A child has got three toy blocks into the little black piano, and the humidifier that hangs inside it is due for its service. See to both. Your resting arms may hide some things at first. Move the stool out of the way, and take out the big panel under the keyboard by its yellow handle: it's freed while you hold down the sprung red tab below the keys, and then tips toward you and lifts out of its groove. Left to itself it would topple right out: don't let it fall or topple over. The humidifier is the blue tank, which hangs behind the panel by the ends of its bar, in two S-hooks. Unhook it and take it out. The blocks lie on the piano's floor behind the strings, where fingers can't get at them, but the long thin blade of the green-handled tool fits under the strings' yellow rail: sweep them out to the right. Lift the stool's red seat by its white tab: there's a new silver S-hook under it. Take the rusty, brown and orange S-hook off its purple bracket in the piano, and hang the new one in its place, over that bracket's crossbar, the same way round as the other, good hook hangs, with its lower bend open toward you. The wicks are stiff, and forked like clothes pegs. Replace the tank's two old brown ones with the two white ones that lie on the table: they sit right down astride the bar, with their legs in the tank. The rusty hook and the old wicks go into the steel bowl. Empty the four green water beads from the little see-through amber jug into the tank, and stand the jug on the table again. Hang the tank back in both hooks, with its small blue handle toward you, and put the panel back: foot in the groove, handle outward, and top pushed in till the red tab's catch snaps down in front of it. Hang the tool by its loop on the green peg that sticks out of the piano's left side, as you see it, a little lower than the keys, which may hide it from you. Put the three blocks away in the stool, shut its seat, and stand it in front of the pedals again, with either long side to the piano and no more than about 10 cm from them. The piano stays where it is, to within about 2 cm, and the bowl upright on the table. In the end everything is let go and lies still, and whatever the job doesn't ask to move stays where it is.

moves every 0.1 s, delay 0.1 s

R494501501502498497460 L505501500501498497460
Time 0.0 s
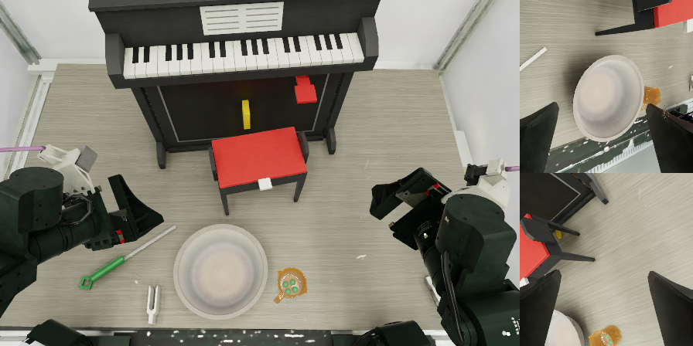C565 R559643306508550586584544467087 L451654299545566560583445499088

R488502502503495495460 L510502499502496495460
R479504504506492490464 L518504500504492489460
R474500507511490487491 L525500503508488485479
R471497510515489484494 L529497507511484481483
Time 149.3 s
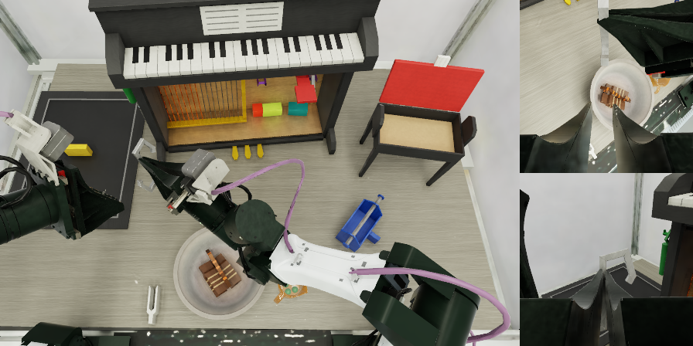C565 R453629314424462552556501583006 L446635300562551560578460452022

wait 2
L507503507500500499500
L514507513500500498500
L514507514
L513509520
L510506522502496499500
L511506522503496499500
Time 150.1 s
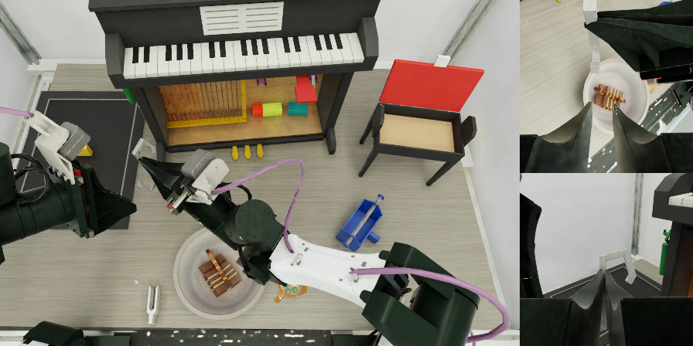C565 R453629314424462552556501583006 L450638301565551556576458451022

L510505521503497499500
L506503519503496500500
L504501518503496500500
L504502516503497500500
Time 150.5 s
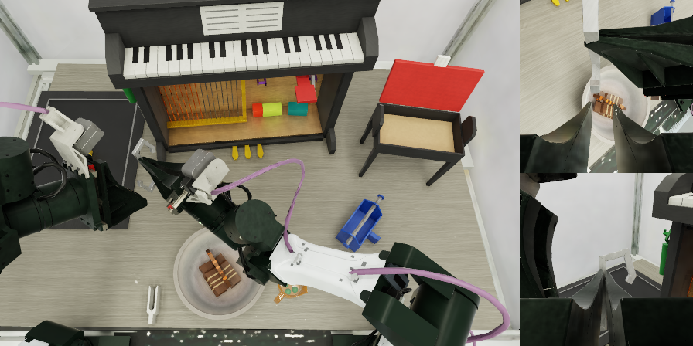C565 R453629314424462552556501583006 L453640304565551557576457452022

L505503516503497500500
L506505515502498500500
L506505515503498500500
L504503514503498500500
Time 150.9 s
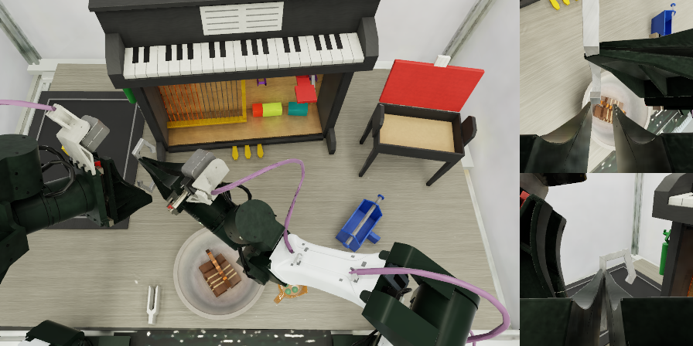C565 R453629314424462552556501583006 L455641306565551557576457452022

L502502512503497501500
L501500511503497501500
L500499510502497501500
L500499510502498500500
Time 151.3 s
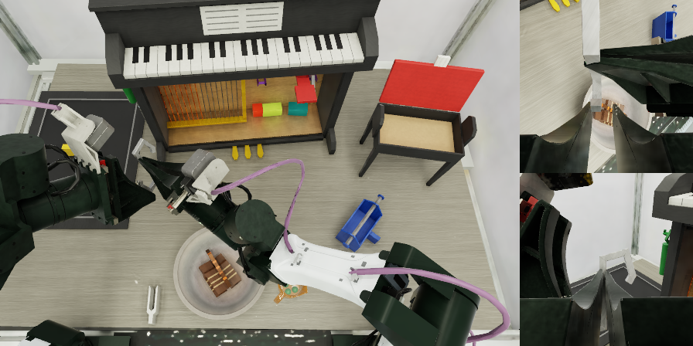C565 R453629314424462552556501583006 L456642307564551557577457452022

L500499509502498500500
L500499508
L500498505
L499499503
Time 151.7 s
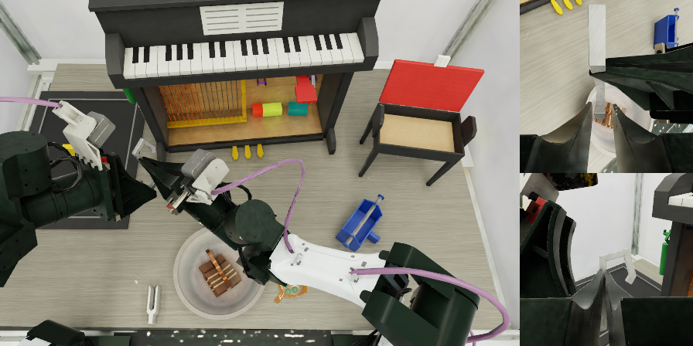C565 R453629314424462552556501583006 L456642309564550559577458452022

hold
hold
hold
L500502499
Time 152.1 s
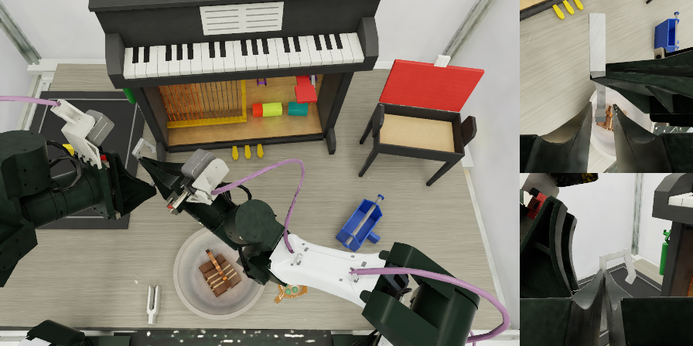C565 R453629314424462552556501583006 L456641309563549560577459452022

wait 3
L500501499500500500478
L501500499500500500478
L500500499500500500486
L500500500500500500493
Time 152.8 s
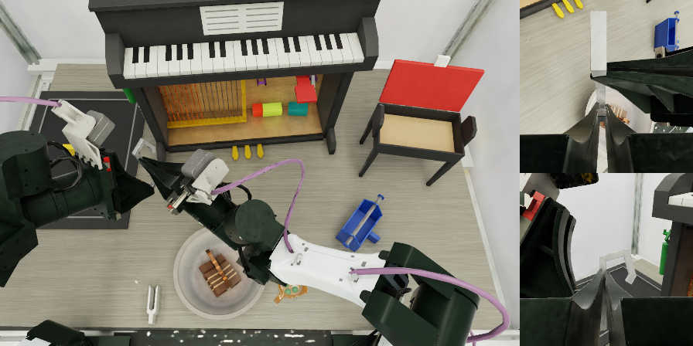C565 R453629314424462552556501583006 L456642309563549560577458452008

L499500500500500500493
L500500500500500500493
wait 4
R500500500500500500514
R500500500500500500511
R500500500500500500510
hold
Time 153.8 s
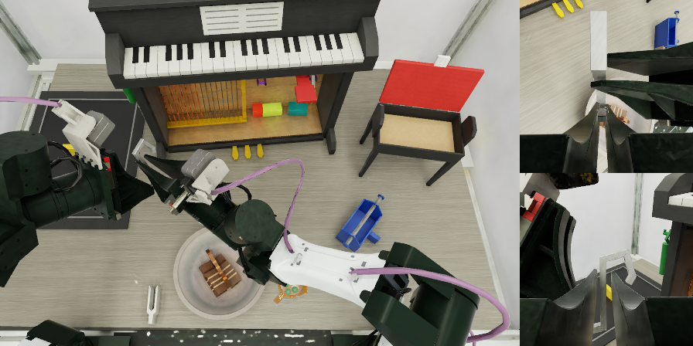C565 R453629314424462552556501583016 L456642309563549559577458452008

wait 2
R508504494
R516508489
R525513483
R532510479
R540500480501502502500
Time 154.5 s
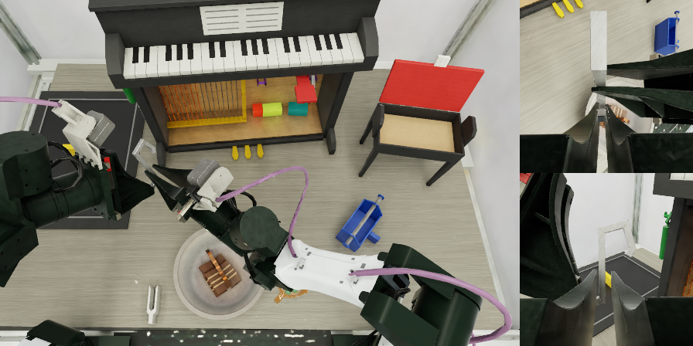C565 R456636312422467553556501583016 L456642309563550559577458452008

R545498483501503502500
R541497488500504502500
R543499495499506501500
R545503502497508499500
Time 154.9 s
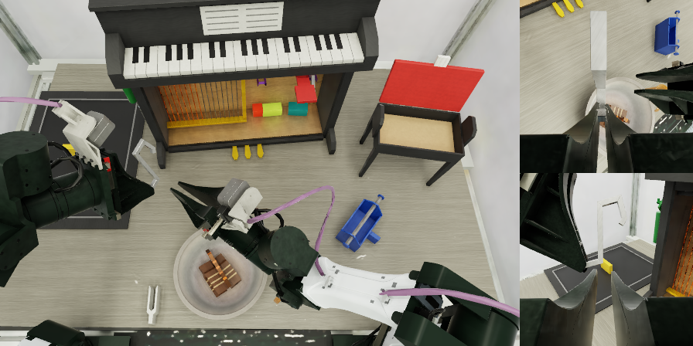C565 R466638306422468554557501582016 L456642309563550559577458452008

R551509507495510497500
R540509506496508497500
R539513505495508496500
R539520505493508494500
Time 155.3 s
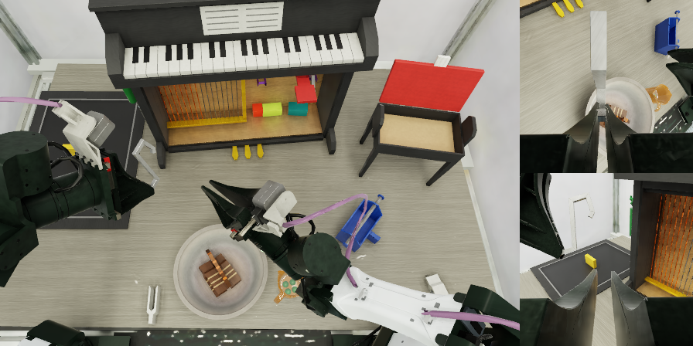C565 R479637308427468560563502578016 L456642309563550559577458452008

R546525506491509492500
R538518505493508495500
R538519504492507495500 L503501503502498501493
R538526503491507494500 L506503507503497501493
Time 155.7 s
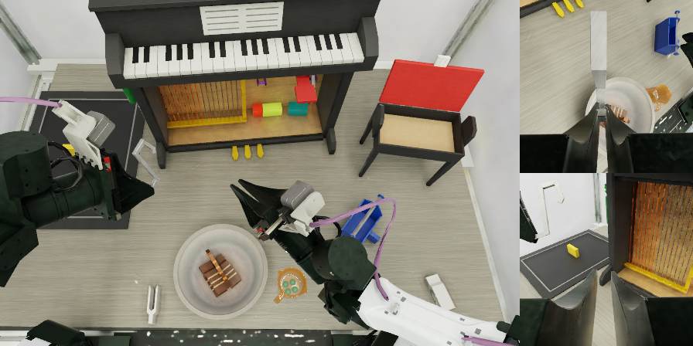C565 R491640309431473567569501572016 L456642309563550560578458453008

R545531504489508492500 L509505511504495502493
R536524502491506494500 L507507511503495502493
R533525500491505494500 L509511517504492502493
R533531500490504493500 L511513522506490503493
